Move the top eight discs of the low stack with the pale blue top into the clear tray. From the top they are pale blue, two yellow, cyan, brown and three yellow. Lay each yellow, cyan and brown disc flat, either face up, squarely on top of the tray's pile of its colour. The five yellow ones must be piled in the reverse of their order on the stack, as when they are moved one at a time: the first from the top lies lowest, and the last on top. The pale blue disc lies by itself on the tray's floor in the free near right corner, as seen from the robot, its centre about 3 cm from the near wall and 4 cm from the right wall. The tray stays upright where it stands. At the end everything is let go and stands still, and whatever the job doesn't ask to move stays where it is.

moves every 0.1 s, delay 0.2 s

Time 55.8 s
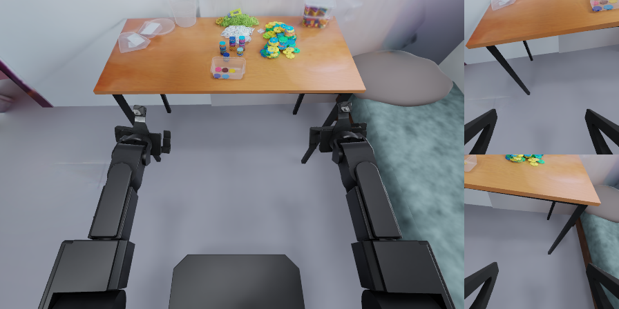C560 R576628350510553584599483499100e581606233 L436632349489556582598518501099e431605232

B521499500
B521499500
B521498500
B521498500
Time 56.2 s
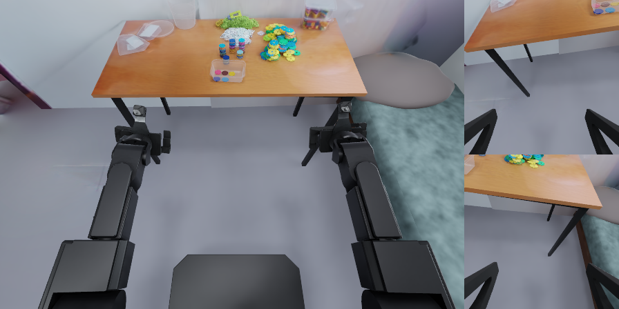C560 R577632352511553584599483498100e581610234 L437636352490556582598518500099e431610235

B521498500
B520498500
B520498500
B520498500
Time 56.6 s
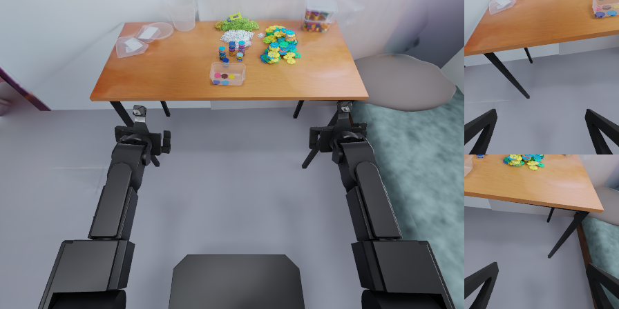C560 R577626349510553584599483498100e582604231 L437630348490556582598518501099e432604231

B521498500
B521498500
B521498500
B521498500
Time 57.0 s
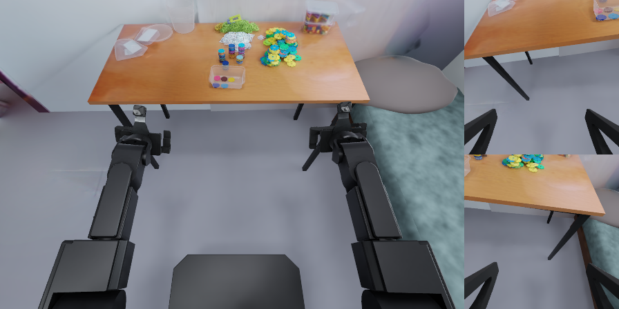C560 R575628349509553585599483500100e582606232 L435632346488556582598518502099e432606230

B521498500
B521498500
B521498500
B521498500
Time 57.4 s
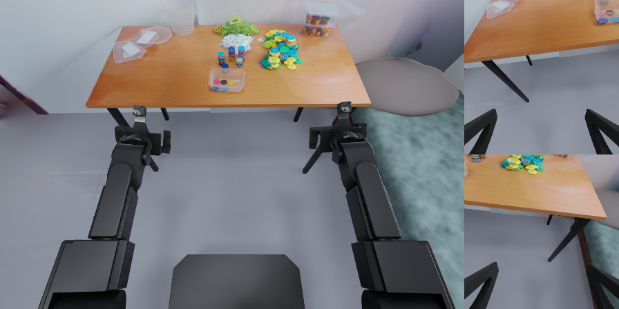C560 R578633352510553584599483499100e584611235 L438637351489556582598518501099e434611234

B521498500
B521498500
B521499500
B521499500
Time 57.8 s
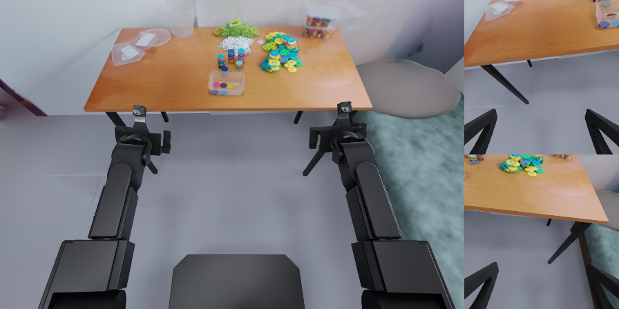C559 R576629350511553584599483498100e581607233 L436633350490556582598518500099e431607233

B521499500
B521498500
B520498500
B520498500
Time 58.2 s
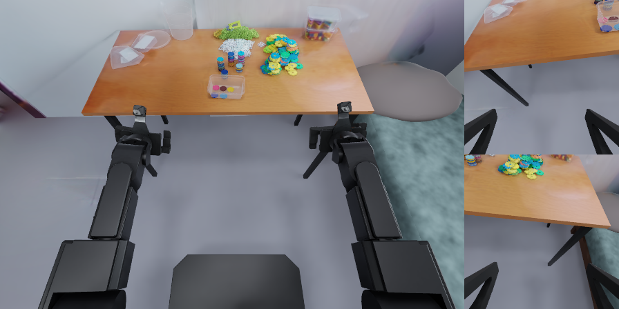C560 R572627352510553584599483498100e577605234 L432632351489556582598518501099e427605234

B520498500
B521498500
B521498500
B521498500
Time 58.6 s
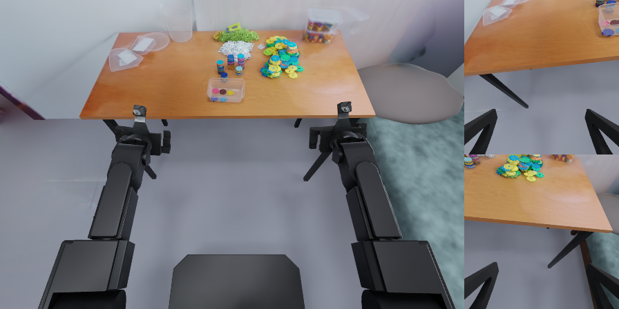C560 R576629349510553585599483500100e583607231 L436633346489556582598518502099e433607229

B521498500
B521498500
B521498500
B521498500
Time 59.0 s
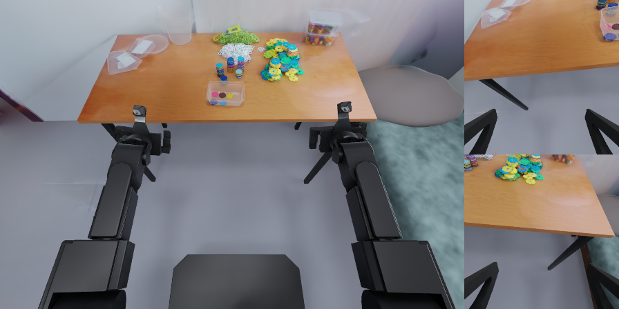C560 R577628351510553584599483499100e583606233 L437632349489556582598518501099e433606232

B521498500
B521498500
B521498500
B520498500
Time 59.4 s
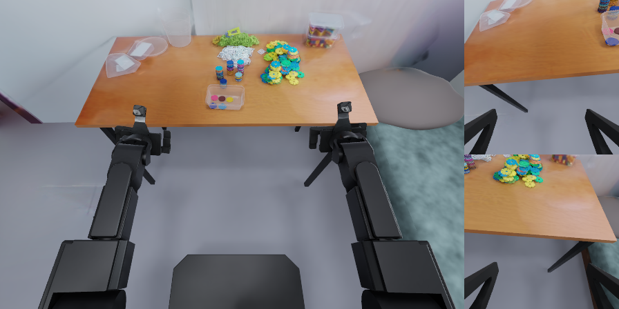C560 R575629348511553584599483498100e580607230 L435633347490556582598518500099e430607230

B520498500
B520498500
B521499500
B521499500
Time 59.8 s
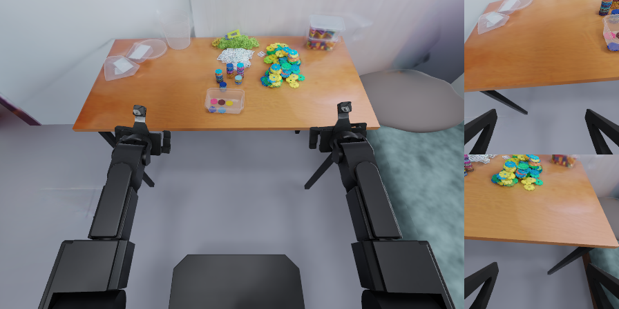C560 R576629351510553584599483499100e582607234 L436633349489556582598518501099e432607233

B521499500
B521498500
B521498500
B521498500
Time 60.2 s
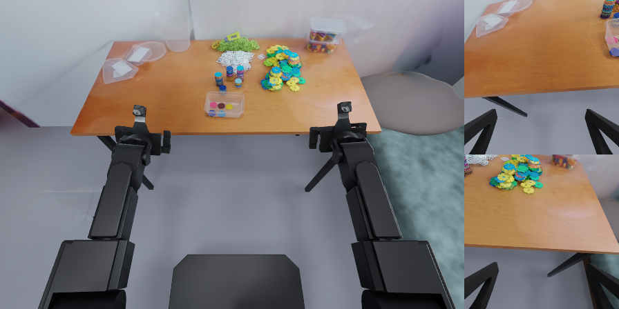C560 R575627349511553584599483498100e580605231 L435631348490556582598518500099e430605231

B521498500
B521498500
B521498500
B521498500
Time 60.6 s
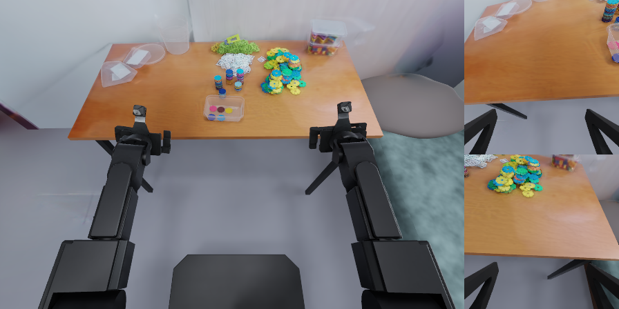C561 R576631347510553584599483499100e581608229 L436635345489556582598518501099e431608229

B521498500
B521498500
B521498500
B520498500
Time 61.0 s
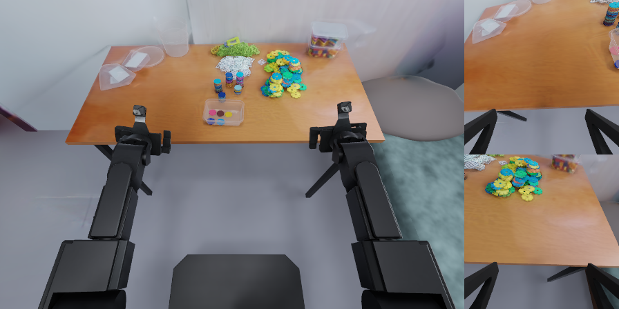C560 R576629352510553584599483499100e583607234 L436633350489556582598518501099e433607233

B520498500
B520498500
B521498500
B521498500
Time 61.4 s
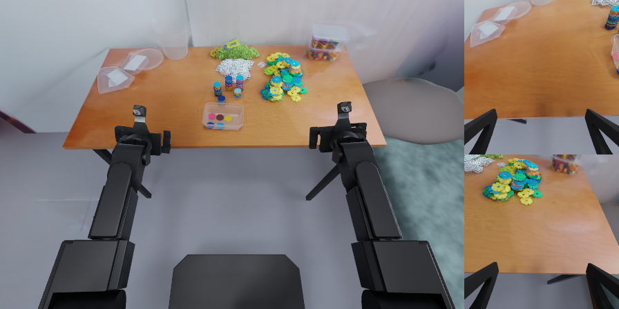C560 R573628351509553585599483500100e580606234 L432632348488556582598518502099e430606232

B521498500
B521498500
B521499500
B521499500
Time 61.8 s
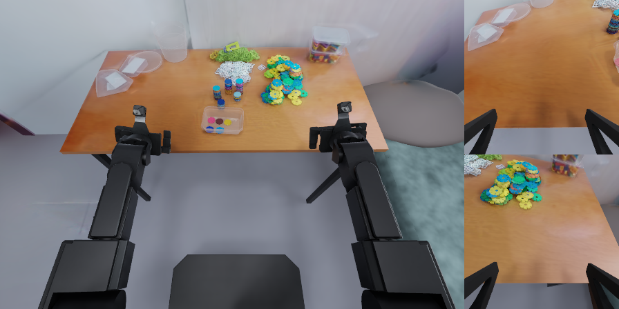C560 R576629349510553584599483499100e581607231 L436633348489556582598518501099e431607231

B521499500
B521498500
B521498500
B521498500
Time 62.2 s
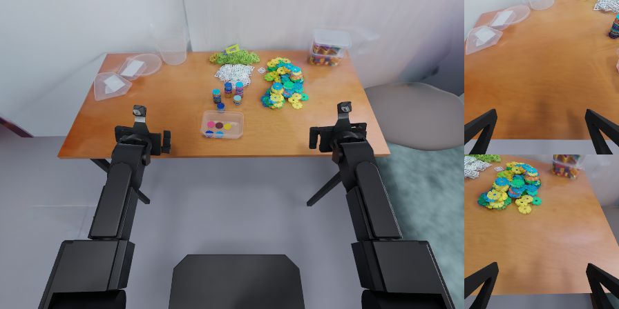C561 R579627350510553584599483499100e586605233 L439632348489556582598518501099e436605231

B521498500
B521498500
B520498500
B520498500
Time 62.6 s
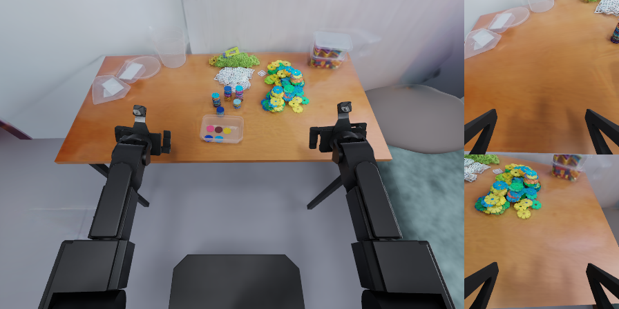C561 R573631354511553584599483498100e578609236 L433635354490556582598518500099e428608237

B520498500
B521498500
B521498500
B521498500
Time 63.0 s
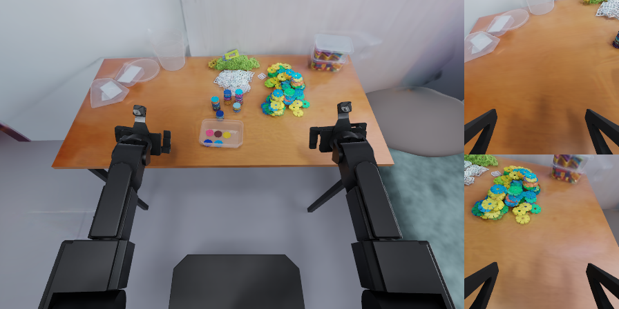C560 R574627346511553584599483498100e578605228 L434631346490556582598518500099e428605230

B521498500
B521498500
B521498500
B521498500
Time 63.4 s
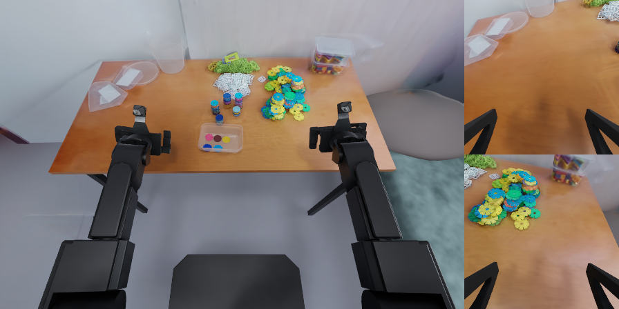C560 R575627353510553584599483499100e582605235 L435631351489556582598518501099e432605234

B521498500
B521498500
B521499500
B520499500
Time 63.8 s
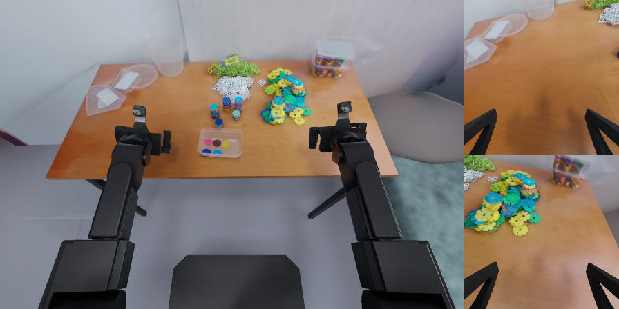C560 R577629354509553585599483500100e584607237 L437633351488556582598518502099e434607234

B520499500
B520498500
B521498500
B521498500
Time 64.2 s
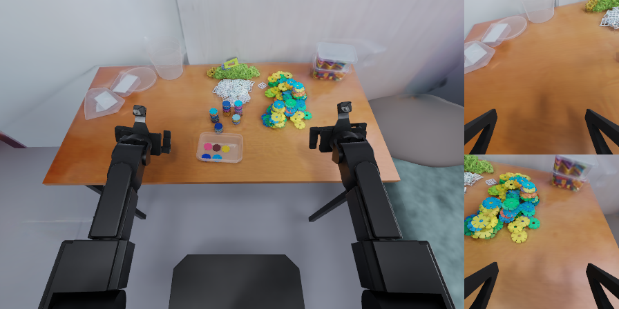C560 R575630355509553585599483500100e582608237 L435634352489556582598518502099e432607235

B521498500
B521498500
B521498500
B521498500
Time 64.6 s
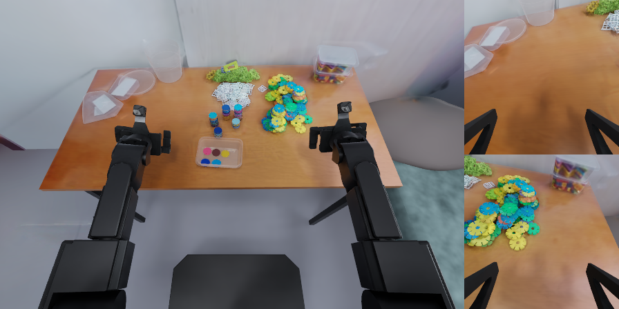C560 R576629349511553584599483498100e581606231 L436633349490556582598518500099e431606232

B521498500
B521498500
B521498500
B521498500
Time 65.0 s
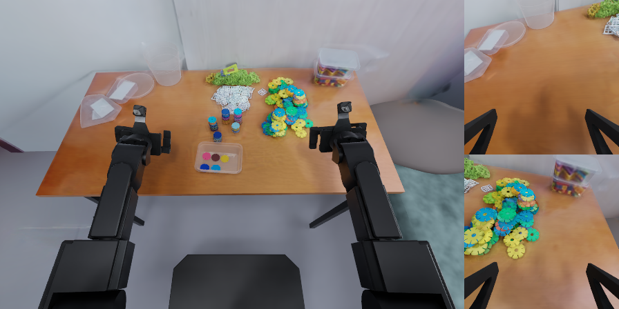C560 R577627349511553584598483497100e581605231 L437631350490556582598518500099e431605233

B521498500
B521498500
B520498500
B520498500
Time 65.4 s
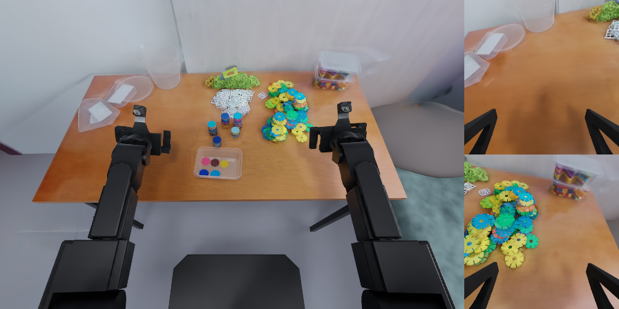C560 R575631350510553584599483498100e581608233 L435635349490556582598518501099e431608233

B520498500
B521498500
B521499500
B521499500
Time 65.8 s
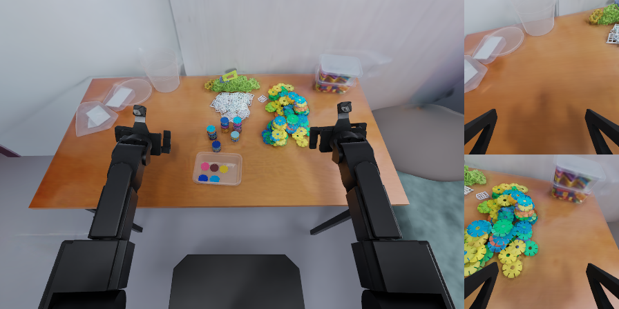C560 R577625353510553584599483499100e583603235 L437630351489556582598518501099e433603234

B521499500
B521498500
B521498500
B521498500
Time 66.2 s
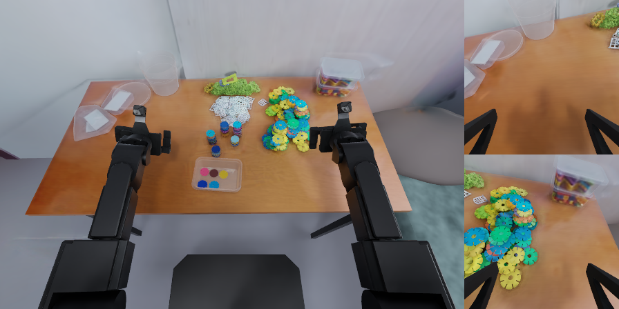C560 R575626351512553584598483497100e579604233 L435631352491556582598518499099e429604236

B521498500
B521498500
B521498500
B521498500
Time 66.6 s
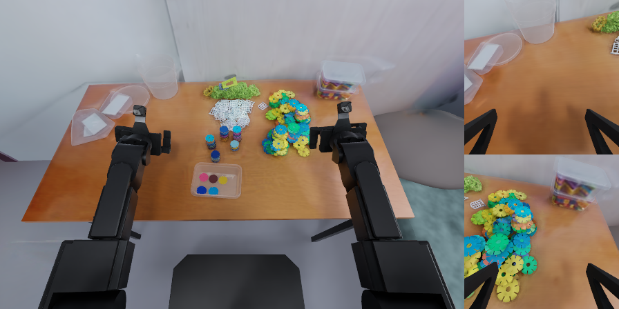C560 R575626348510553584599483499100e581604231 L435630347489556582598518501099e431604230

B521498500
B521498500
B520498500
B515498500
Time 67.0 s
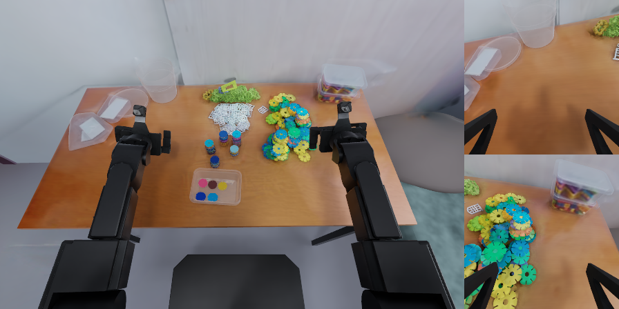C560 R576627347511553584599483498100e581605229 L436632347490556582598518500099e431605230

B510499500
B506499500
hold
hold
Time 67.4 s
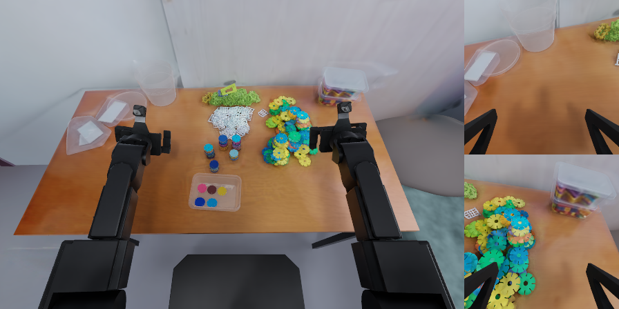C560 R576629344510553585599483499100e583607226 L436634342489556582598518501099e433607225

hold
hold
L509500499494502501460
L518500497487505501460
L531494500488507501460
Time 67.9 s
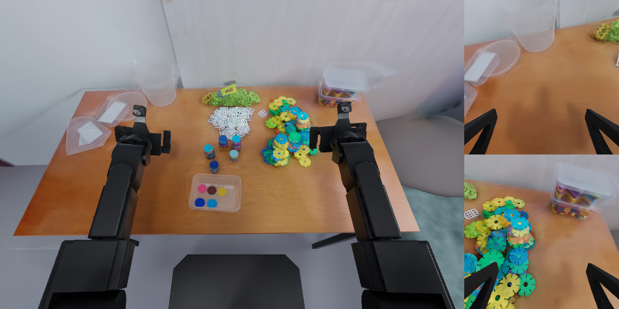C560 R576629344510553585599483499100e583607226 L436636340488560579598518501085e433607226

L538487504490507501480
L529490503495505501500
L533492502495505500500
L535496497490506501500
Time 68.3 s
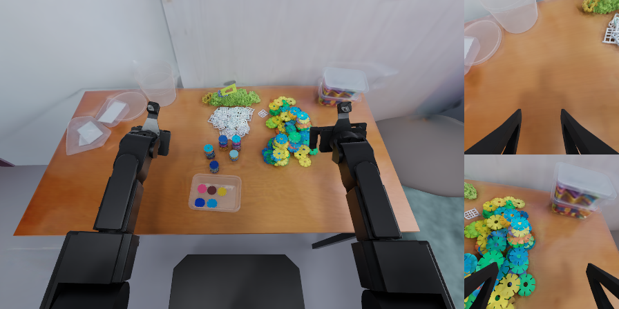C560 R576629344510553585599483499100e583607226 L446635339493573568598518490044e434607230

L533492502494506500500
L535490504494505500500
L535494499489505501500
L532494502493505499500
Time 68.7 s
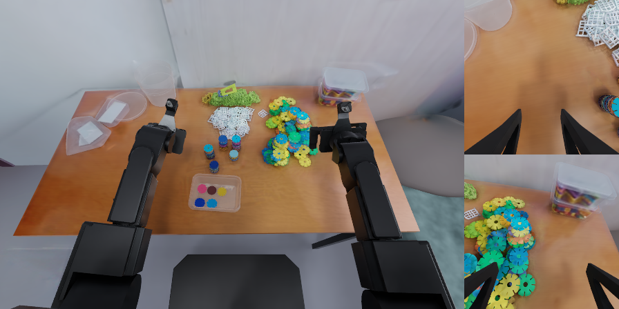C560 R576629344510553585599483499100e583607226 L456636337495582557597518483044e438607235

L532495502493506500500
L531501497487506502500
L540500499486507500500
L543497501487507500500
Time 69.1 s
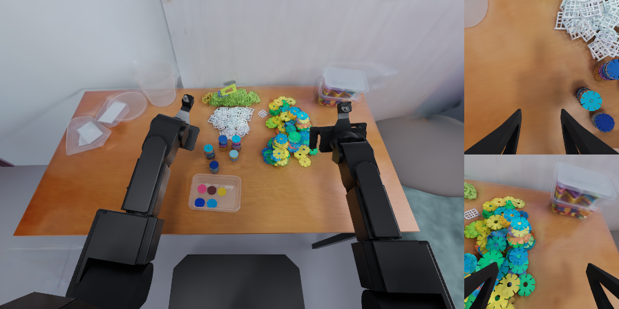C560 R576629344510553585599483499100e583607226 L467635336497590543595516474044e444607241

L537498499486507500500
L535500498485507501500
L532503499485507501500e513485528
L522500501491505500500e504485520
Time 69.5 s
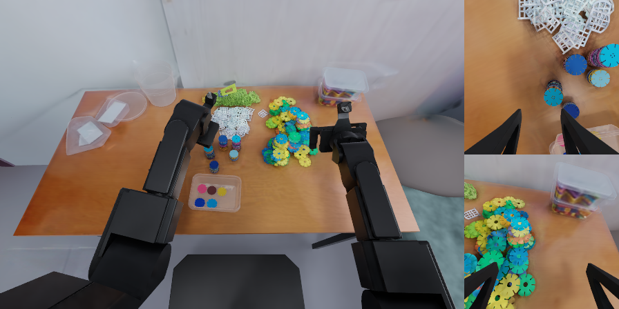C560 R576629344510553585599483499100e583607226 L480635335499597524592510463044e449604251

L517499499491505502500
L519499497487505502500
L503501502487510513500e455431580
L501506503491498510500e487456550
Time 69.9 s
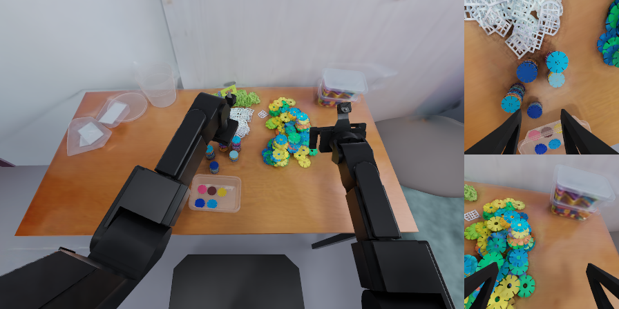C560 R576630344510552585599483499100e583607226 L496635333509599509590496456044e446596264

L503508503500487508500
L517513491499482500500
L521513490499484499500
L514507495499490499500e511498504
